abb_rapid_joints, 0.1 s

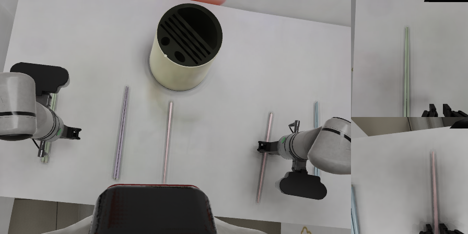R joints 25 65 -157 -104 -125 -50 67, 186 -317 11, 0 0 -100, 18 98 0, 18. L joints -57 -71 -22 -115 111 -66 -79, 217 189 91, 0 0 -100, -9 -100 0, 17. Camera 144 11 905, 14 -9 -99, 0 -100 9
T_ROB_R: MoveAbsJ [24.9,65.0,-156.8,-104.5,-124.8,-50.4,67.4], vmax, fine, tool0;
T_ROB_R: g_MoveTo 17.6;
T_ROB_L: MoveAbsJ [-57.2,-71.4,-22.1,-115.0,111.4,-66.5,-79.3], vmax, fine, tool0;
T_ROB_L: g_MoveTo 17.4;

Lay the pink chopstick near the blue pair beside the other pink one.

T_ROB_R: MoveAbsJ [24.9,65.0,-156.8,-104.5,-124.9,-50.4,67.5], vmax, fine, tool0;
T_ROB_R: g_MoveTo 0.0;
T_ROB_L: g_MoveTo 17.1;
